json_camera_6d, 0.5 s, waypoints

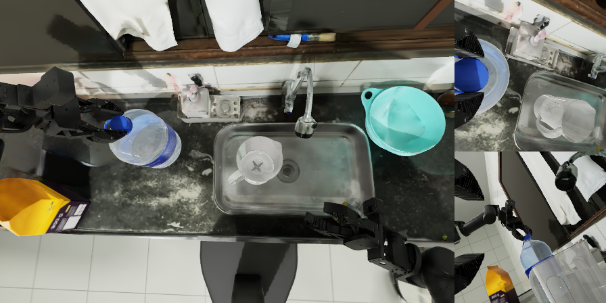R 227 155 605, -89 -46 -7, -33 51 80, 70. L -272 -70 597, 52 4 85, 24 95 -19, 46. Camera 944, -8 -20 -98
{"right": {"position": [0.227, 0.155, 0.605], "rotation": [0.325, -0.731, 0.600, -0.328, 0.508, 0.796], "gripper": 0.070}, "left": {"position": [-0.272, -0.070, 0.597], "rotation": [0.817, -0.304, -0.490, 0.238, 0.952, -0.193], "gripper": 0.046}}

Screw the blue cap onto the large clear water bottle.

{"right": {"position": [0.227, 0.155, 0.605], "rotation": [0.325, -0.732, 0.599, -0.328, 0.507, 0.797], "gripper": 0.070}, "left": {"position": [-0.272, -0.069, 0.600], "rotation": [0.824, -0.285, -0.490, 0.216, 0.957, -0.194], "gripper": 0.001}}
